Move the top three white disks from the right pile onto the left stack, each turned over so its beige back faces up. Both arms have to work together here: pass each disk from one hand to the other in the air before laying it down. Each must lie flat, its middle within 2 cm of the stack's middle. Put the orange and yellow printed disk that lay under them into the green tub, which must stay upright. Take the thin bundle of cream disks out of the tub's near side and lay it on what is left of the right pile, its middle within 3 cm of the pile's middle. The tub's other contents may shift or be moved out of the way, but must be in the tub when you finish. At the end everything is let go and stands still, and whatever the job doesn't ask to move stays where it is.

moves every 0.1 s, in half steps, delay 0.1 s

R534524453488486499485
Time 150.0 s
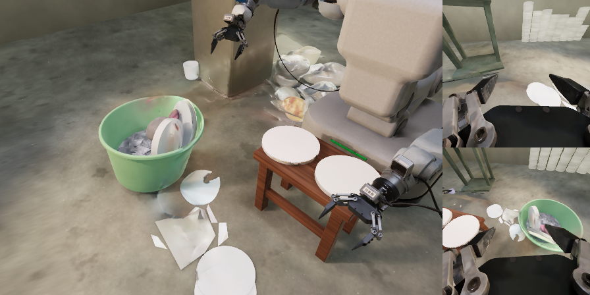C541 R501621516460561431413498548102e614588602 L566660350420529447444498583101e699650442

R567548407476472498485
R588564386472466497474e499512498
R588564386475468500482e490512500
R592564389481470501474
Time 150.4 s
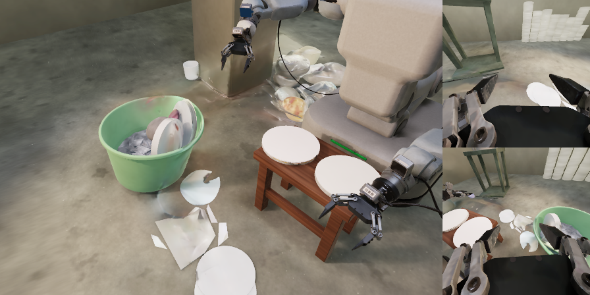C541 R513629499474549417405503532079e614591601 L566660350420529447444498583101e699650442

R592558389483470504482
R591554391488470507474
R588554394493470511482
R589548399496468516474
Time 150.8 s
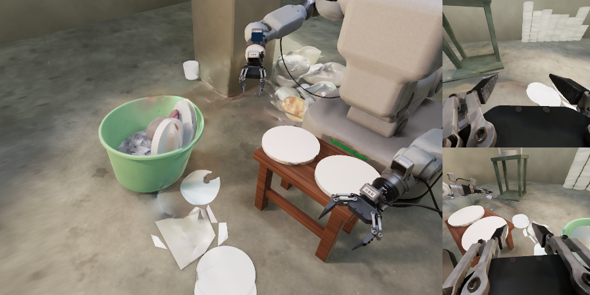C541 R530641478489540409401500512050e608595601 L566660350420529447444498583101e699650442

R588546403499468520482
R586542410504468526474
R585538416505468528482
R581530425507470531475
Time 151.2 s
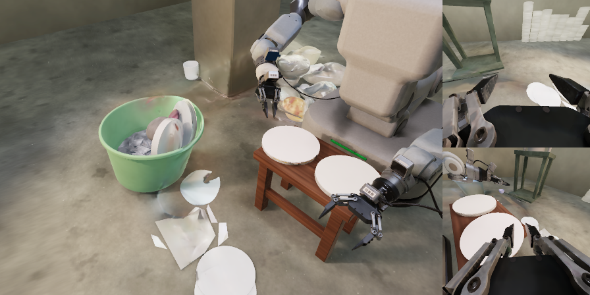C541 R546652460502541409402483490021e596598600 L566660350420529447444498583101e699650442

R576528435508470533483
R569522445508470533492
R561518453508472533500
R550510465505478528500
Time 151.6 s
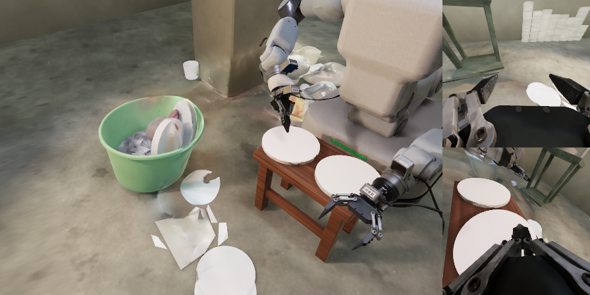C541 R559658449509549413413461469000e582601597 L566660350420529447444498583101e699650442

R542506473504482524500
R524502485503490513500
R512496493
hold
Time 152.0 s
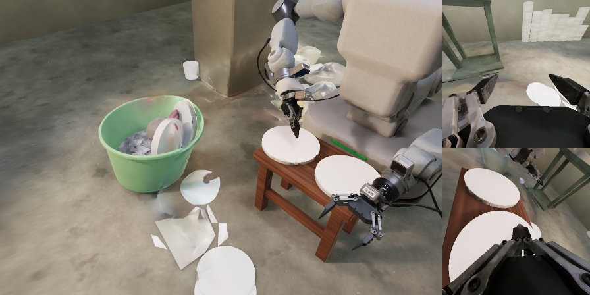C541 R566660444511553416423451459000e575602595 L566660350420529447444498583101e700650442

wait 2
R501504488499490512500 L507494512478510497494
R503508478499480527500 L514490526458520494494
R506516458499464547500 L519498540453524490490
R510520445497450561500 L520498542453526490493e581456456
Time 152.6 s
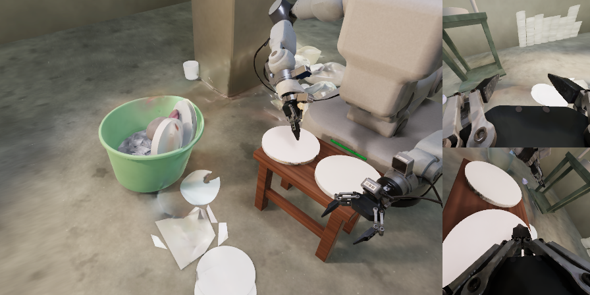C541 R566661441511555417436440452000e570604592 L568657352416520449451516586096e707646439

R510520436496446565500 L520496542456528493490e576452451
R508520436496446565500 L523498541458530494493
R511522441496454557500 L522498543462530495490
R507526448496462549500 L525498541466532496493
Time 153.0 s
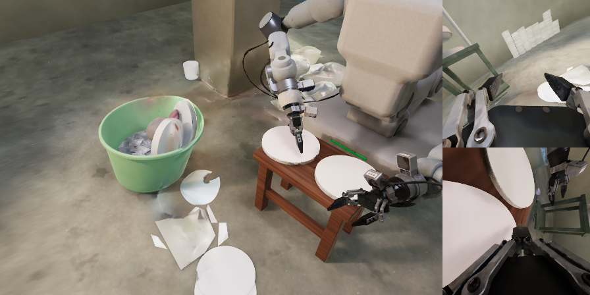C541 R568666430515560421491421439000e560615580 L572654360408509462470545584085e721638430

R508530469500478525500 L528494538474532498490
R504532484500492506500 L529494534480530499493
R500524500 L529494534485530500490
R500514510 L528494536492530500493
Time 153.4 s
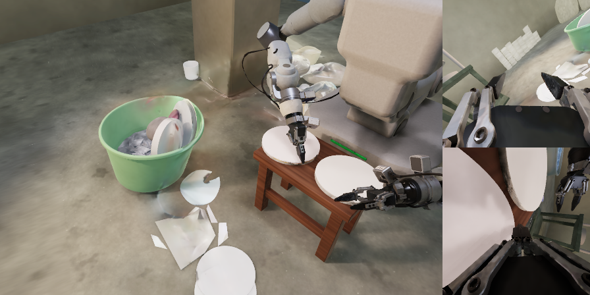C541 R568671424516561422512421440000e558621573 L577652369401504484489560579074e729629422

R499506522 L531494534500528500490
R494504533 L529492534506526500493
R493500537 L529494534513524499490
R495500538 L526492535519522499493
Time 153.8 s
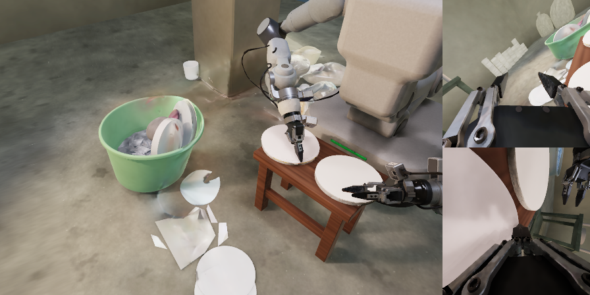C541 R567672429516561422512421440000e558617577 L582650377400503504505559581062e734622414

R495500536 L526494535526518496490
R495500536 L526494535530516495493
R495500538 L523496539537514493490e514472485
R495498538 L521496538541514492493e513476491
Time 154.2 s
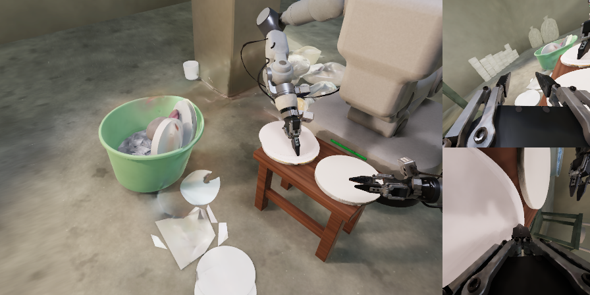C541 R566671435516561422512421440000e557608583 L587648384401502517516541590051e737614408

R495498538 L520494536548512489490
R493498537 L520496534551510486493
R492500539 L519500538554510483490
R494498542 L519500540559510480493
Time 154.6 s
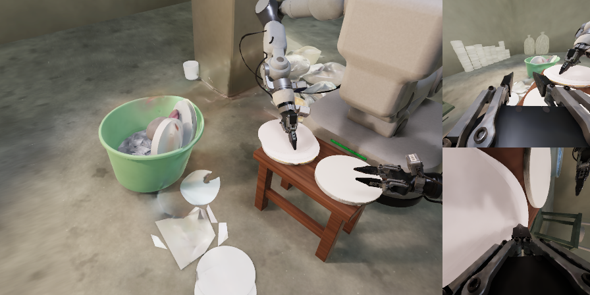C541 R565670443516561422512421440000e554595587 L591646390403502525525505597040e739608404

R492492556500504500500 L517500537561508478489e508474492
R493486570496506499500 L515502539564506477493e507480496
R504482575482502498514 L515500533566506477491
R518482575469496499507 L516500533566506477494
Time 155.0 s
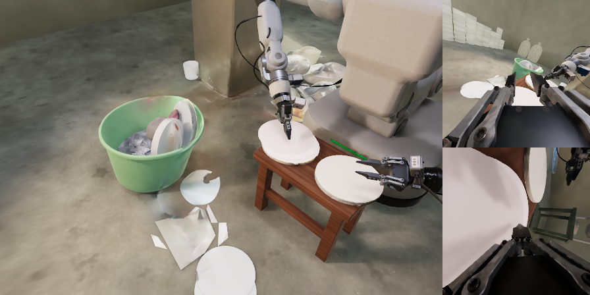C541 R561665452512555417510417446001e543568584 L594646397405504531526457587029e741602402

R515490597466500496506 L516504533566504475500
R506494609467504494500 L516506535568504474500
R500504614470510497505 L515508533566502477500
R499518619474514496505 L514512528563500479500e505500512
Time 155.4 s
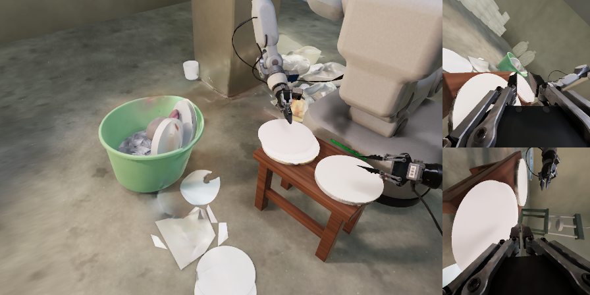C541 R564659468513530405509405471006e534555574 L597646403407504535517418555024e742598400

R503530618481522495508 L514516528561498480500e508504516
R501538612484526498505 L513516524558496482500
R507540595489534493500 L511522521551494484500
R505540580494538492500 L510524517544492488500
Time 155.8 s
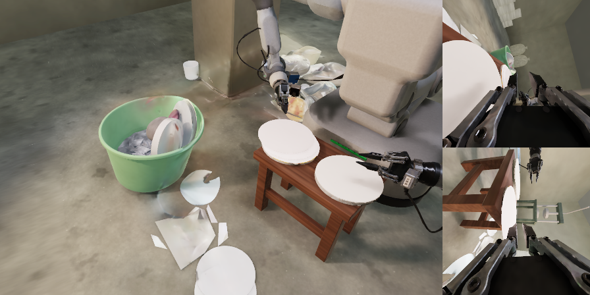C541 R564662489498514401503401486013e541566582 L599648408406501534504401515024e743598402

R507524545498524493500 L507516512524496494500e500496498
R506514518501506496500 L504508507507500498500e499490489
hold
hold
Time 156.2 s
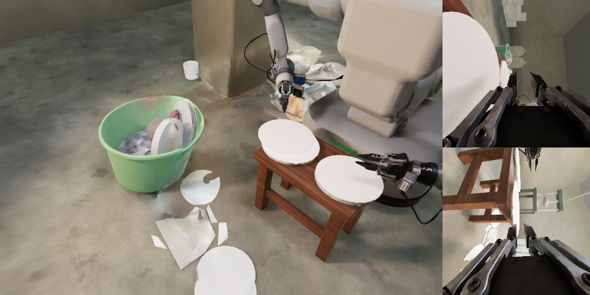C541 R565667497485512402498401488014e548573588 L600650410405500532500400500024e743598402

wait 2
R497510487491500502500
R496520476485498502500
R489524462484498504500
R483522452484498504500
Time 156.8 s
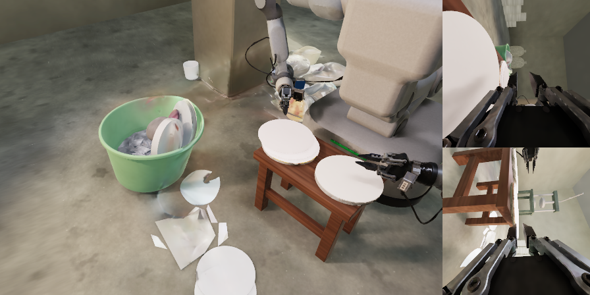C541 R565669494487505401498400495014e553579591 L600650410405500532500400500024e743598402

R486512457491500504500
R487506470
R494500482500500500486
R497496489498500500486
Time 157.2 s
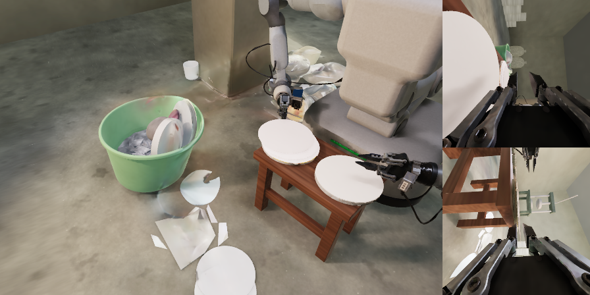C541 R563671487488500401500400500011e559587593 L600650410405500532500400500024e743598402

R499498496498500500493
hold
hold
hold
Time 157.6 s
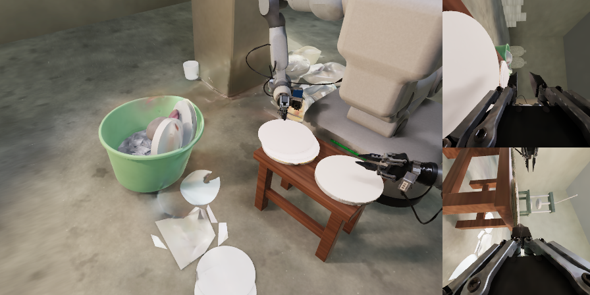C541 R563671486488500401500400500001e559586593 L600650410405500532500400500024e743598402

hold
R499484498
R499468498
R495444495496490491499
R490430489493482480499
R488422464490482458499
